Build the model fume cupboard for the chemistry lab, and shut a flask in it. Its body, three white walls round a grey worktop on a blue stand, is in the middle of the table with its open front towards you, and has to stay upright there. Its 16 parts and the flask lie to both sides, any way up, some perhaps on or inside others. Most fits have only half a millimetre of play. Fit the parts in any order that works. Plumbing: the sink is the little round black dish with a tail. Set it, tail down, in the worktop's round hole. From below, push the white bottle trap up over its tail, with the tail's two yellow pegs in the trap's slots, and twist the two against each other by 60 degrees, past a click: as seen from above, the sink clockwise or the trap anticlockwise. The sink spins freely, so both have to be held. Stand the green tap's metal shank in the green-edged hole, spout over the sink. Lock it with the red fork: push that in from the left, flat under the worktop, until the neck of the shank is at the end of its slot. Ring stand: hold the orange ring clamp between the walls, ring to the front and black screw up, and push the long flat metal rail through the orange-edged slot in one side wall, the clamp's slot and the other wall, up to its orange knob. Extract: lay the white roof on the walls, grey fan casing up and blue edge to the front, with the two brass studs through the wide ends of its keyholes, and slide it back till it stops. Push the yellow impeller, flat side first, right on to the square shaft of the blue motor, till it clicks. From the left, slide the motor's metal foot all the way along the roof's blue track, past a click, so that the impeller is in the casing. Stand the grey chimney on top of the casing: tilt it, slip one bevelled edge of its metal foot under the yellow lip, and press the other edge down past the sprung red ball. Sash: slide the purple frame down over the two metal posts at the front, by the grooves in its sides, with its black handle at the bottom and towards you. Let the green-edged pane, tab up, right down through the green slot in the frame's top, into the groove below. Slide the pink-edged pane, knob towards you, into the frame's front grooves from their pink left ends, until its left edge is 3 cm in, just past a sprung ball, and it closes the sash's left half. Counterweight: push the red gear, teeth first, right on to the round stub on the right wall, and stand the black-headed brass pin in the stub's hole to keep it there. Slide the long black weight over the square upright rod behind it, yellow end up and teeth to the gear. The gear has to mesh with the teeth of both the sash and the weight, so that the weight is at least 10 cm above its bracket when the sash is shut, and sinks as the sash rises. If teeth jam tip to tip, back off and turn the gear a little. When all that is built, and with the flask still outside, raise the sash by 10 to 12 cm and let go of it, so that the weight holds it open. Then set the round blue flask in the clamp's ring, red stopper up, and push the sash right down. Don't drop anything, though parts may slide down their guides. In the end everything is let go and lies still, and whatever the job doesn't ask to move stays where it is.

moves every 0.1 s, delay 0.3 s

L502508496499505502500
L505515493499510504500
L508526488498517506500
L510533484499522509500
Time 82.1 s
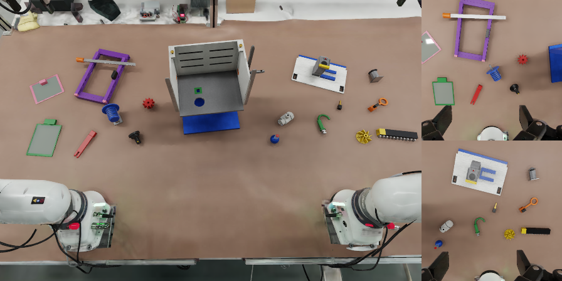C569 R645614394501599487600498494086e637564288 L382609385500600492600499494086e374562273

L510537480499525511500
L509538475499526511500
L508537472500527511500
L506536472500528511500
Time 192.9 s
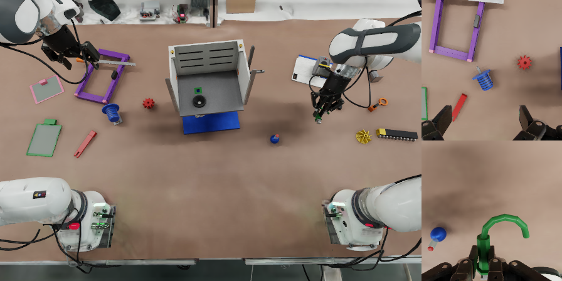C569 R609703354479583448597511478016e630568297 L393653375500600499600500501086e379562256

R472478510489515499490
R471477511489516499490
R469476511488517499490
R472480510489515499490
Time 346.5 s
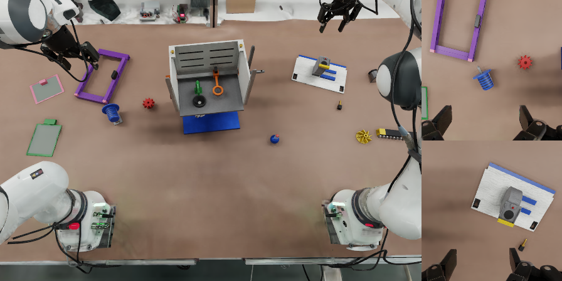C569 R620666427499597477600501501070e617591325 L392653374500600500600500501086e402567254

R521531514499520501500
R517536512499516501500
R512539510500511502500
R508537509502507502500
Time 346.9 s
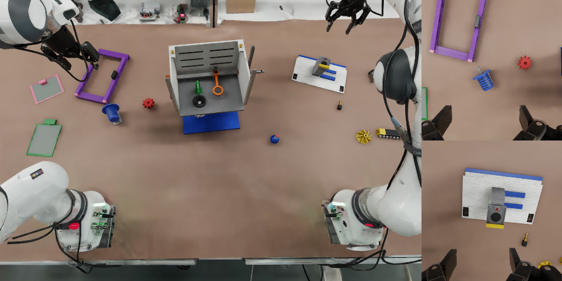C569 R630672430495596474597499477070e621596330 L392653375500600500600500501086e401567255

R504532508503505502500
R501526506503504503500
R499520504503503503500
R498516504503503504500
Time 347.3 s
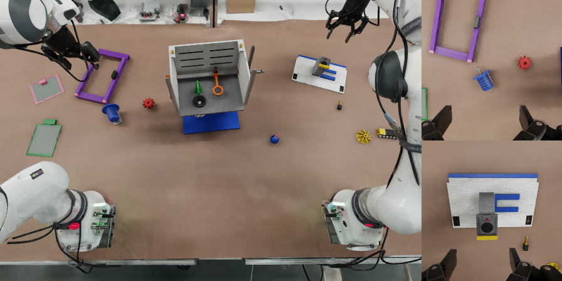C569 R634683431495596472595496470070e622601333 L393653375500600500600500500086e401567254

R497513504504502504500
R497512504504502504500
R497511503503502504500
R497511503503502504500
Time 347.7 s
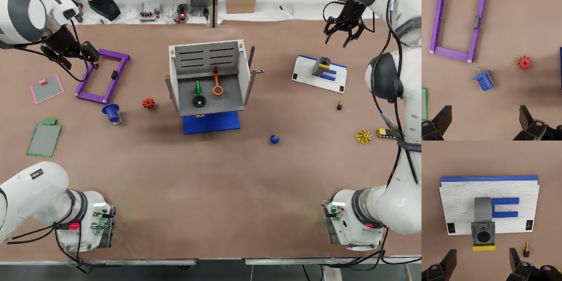C569 R636689431495596472595496469070e622603334 L393653375500600500600500500086e401567254

R497511503503501504500
R496510504503501504500
R496507504503501504500
R496505504504501504500
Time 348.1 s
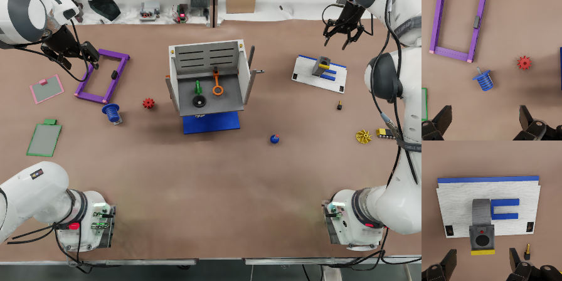C569 R636691431495596472595496468070e622603334 L393653375500600500600500500086e401567254

R496503505504501505500
R496502504504501505500
R495501504503501505500
R496500504503501504500
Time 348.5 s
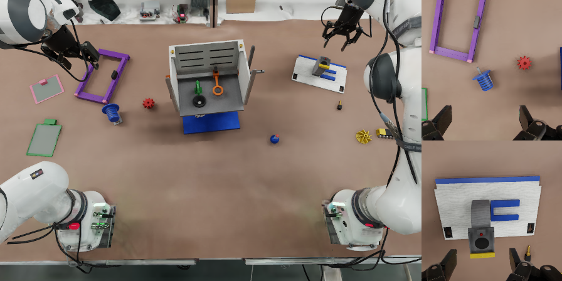C569 R636693431495596472595495468070e622603335 L393653375500600500600500500086e401567254

R497500502503501504500
R500499501502500502500
R501497499
R500496497
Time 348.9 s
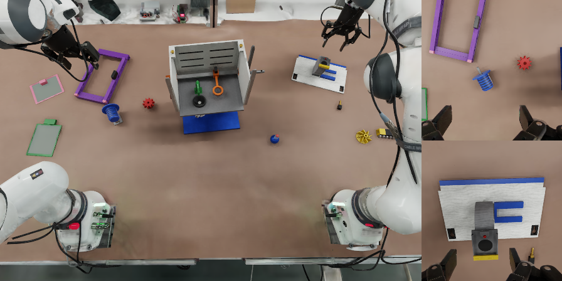C569 R635694432493596474595498467070e622603335 L393653375500600500600500500086e401567254

R498495498
R498496498
R498498498
hold
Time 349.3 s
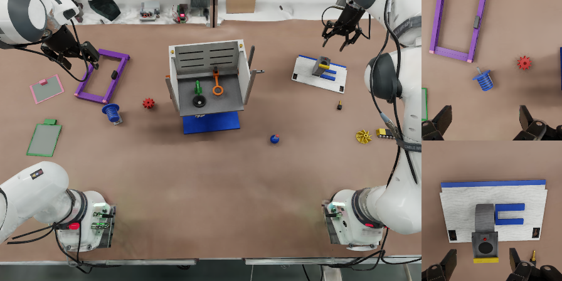C569 R636694432491596475595500467070e622603334 L393653375500600500600500500086e401567254

hold
hold
R501501501
R502501501
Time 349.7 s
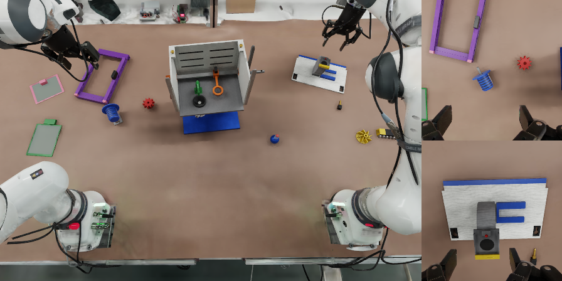C569 R635693432491596475595501467070e622602334 L393653375500600500600500500086e401567254

R502500501
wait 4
R499512498
R498523495
R498523494
R497526492
R496525493
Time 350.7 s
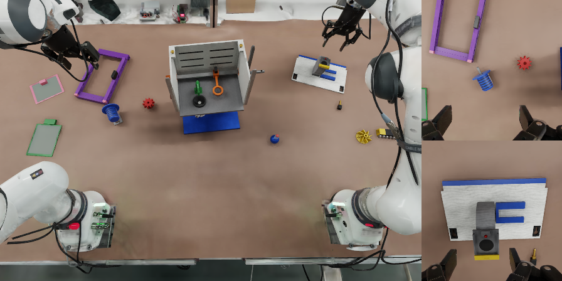C569 R635695431491597476594500467070e621602333 L393653375500600500600500500086e401567254

R496524494
R495523495
R496517497
R496515498
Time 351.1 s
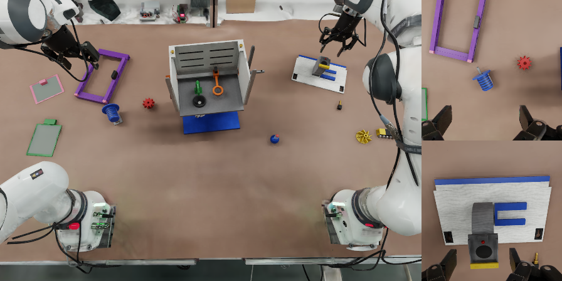C569 R635701429492597475594499467070e619602333 L393653375500600500600500500086e401567254

R496513499
R495513499
R495514499
R495514499
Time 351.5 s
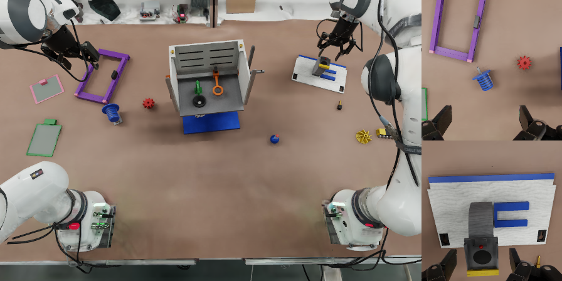C569 R635705428492597475594499467070e619602333 L393653374500600500600500500086e401567254

R495514499
R495511500
R495509501
R495507502
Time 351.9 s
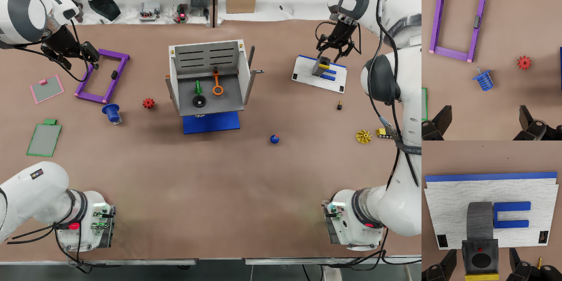C569 R635708427493597475595499467070e618602333 L393653374500600500600500500086e401567254

R496506503
R496505503
R498504503
R500502502
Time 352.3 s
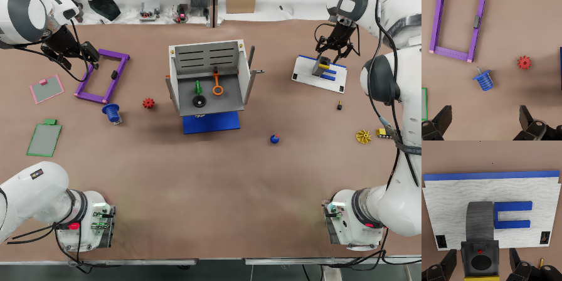C569 R634709427492597475595499468070e618602333 L393653374500600500600500500086e401567254

R501500502
R501499503
R501499503
R500499502
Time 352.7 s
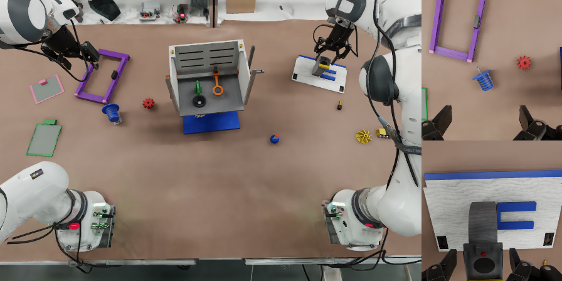C569 R634710427492596475595500468070e618603333 L393653374500600500600500500086e401567254

hold
hold
hold
hold
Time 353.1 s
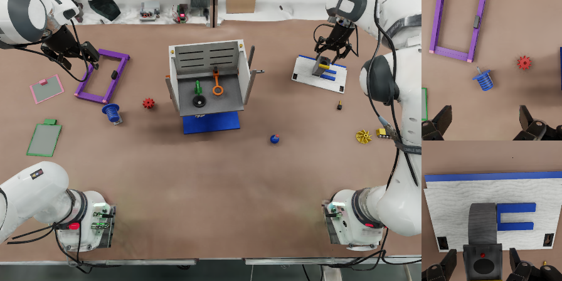C569 R634710427492597475595500467070e618603333 L393653374500600500600500500086e401567254

hold
R500499499500501500460
R500499499500501500460
R500499499500501500460
R500499499500501500460
R500499499500501500460
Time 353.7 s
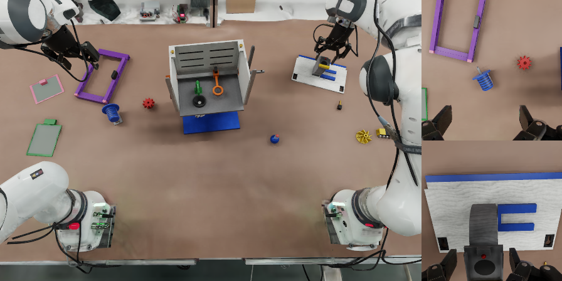C569 R634710427492597475595500468062e618603334 L393653374500600500600500500086e401567254

R500499499500501500460
R500499499500501500460
hold
hold
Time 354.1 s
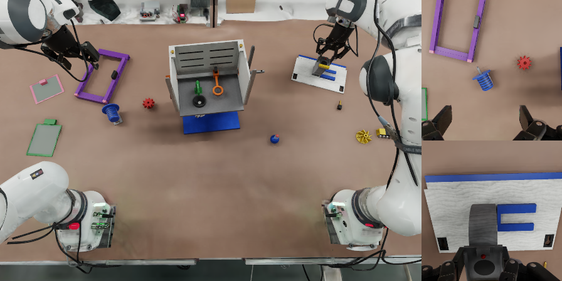C569 R634710427492597475595500468049e618603334 L393653374500600500600500500086e401567254

hold
hold
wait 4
R500487499500499500490
R499475498
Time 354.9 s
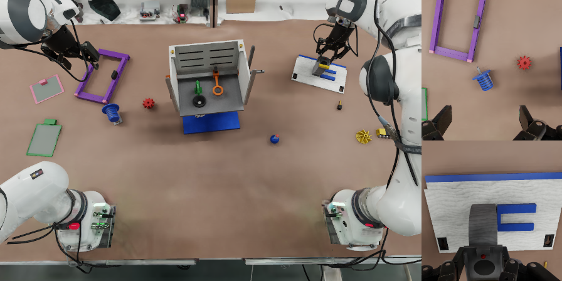C569 R634710427491597475594500467049e618603333 L393653374500600500600500500086e401567254

R494464494500491501490
R488454490501484502490
R484448487502477502490
R482447482502472502490
R481449478502470502490
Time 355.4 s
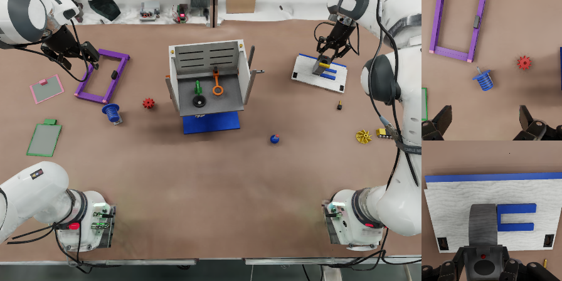C569 R633707427490596476595502468049e618601332 L393653374500600500600500500086e401567254

R481452475502469502490
R482454475502469502490
R482455475502469502490
R482455475502469502490
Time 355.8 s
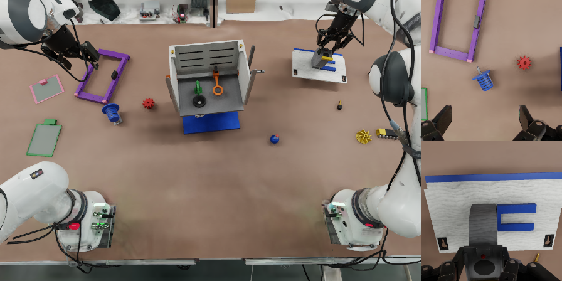C569 R626692425493597477600506495049e617593326 L393653374500600500600500500086e401567254

R483454476502469503490
R483454476502469503490
R483454477502469502490
R483454478503469502490
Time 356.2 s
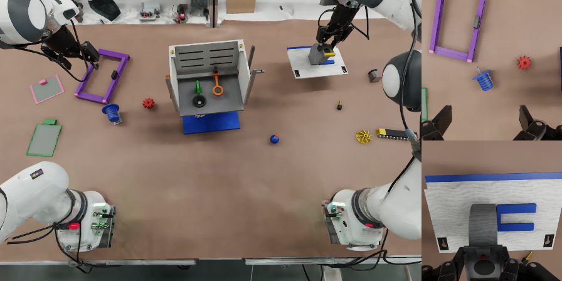C569 R619680420495597478597510522049e617585319 L393653374500600500600500500086e401567254

R483454478503469501490
R483454478503469501490
R483453478503469501490
R483453479503469501490
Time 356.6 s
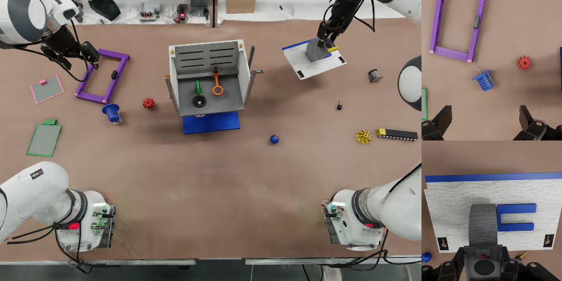C569 R613669416497598479587513548049e618579312 L393653374500600500600500500086e401567254

R484453479504469500490
R484454480504469500490
R484454480504468500490
R484454480504468500490
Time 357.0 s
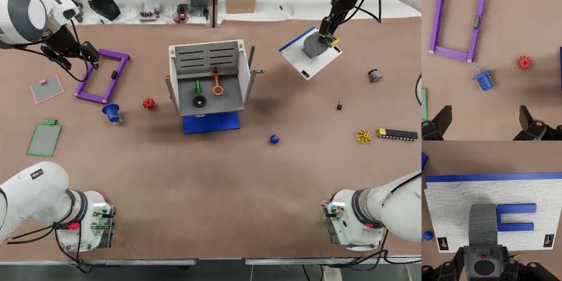C569 R607658412499598481572514568049e620575307 L393653374500600500600500500086e401567254

R485454481504469500490
R485453482504469500490
R485452483505469499490
R485451484505469499490
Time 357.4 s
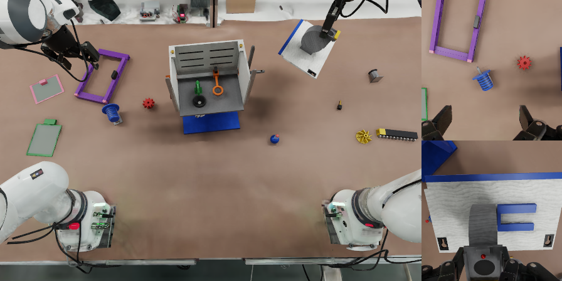C569 R599645406501599484546514588049e622571300 L393653374500600500600500500086e401567254

R485450485505469498490
R484450486505470498490
R484450487506470498490
R484450487506470497490
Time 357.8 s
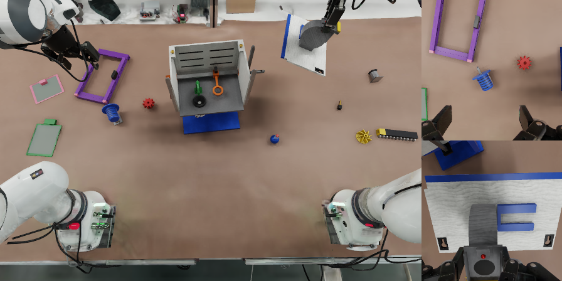C569 R593633401502599487519512597049e624568295 L393653374500600500600500500086e401567254

R484450487506469497490
R484450487506470497490
R484450488507470497490
R484451489507470497490
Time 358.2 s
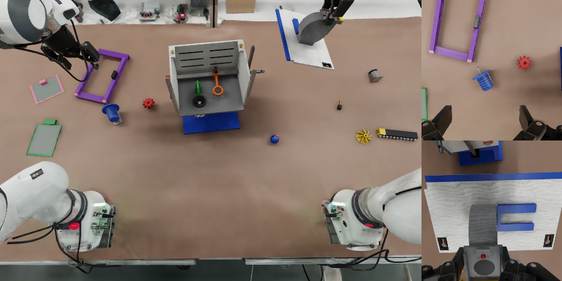C569 R586621396503600492491509599049e624566291 L393653374500600500600500500086e401567254

R483451489507470497490
R479456489507470497490
R475460490507470497490
R468468491507471496490
